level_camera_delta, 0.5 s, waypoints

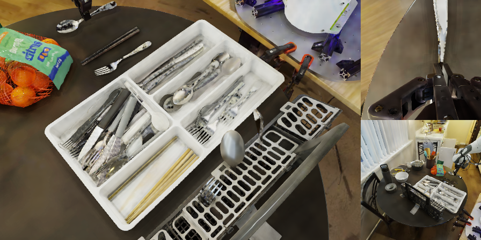R -272 502 600, 2 100 -3, 63 -3 -78, 7. Camera 536, 0 89 46, 100 0 0

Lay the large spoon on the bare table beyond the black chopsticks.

R491521506503496502493
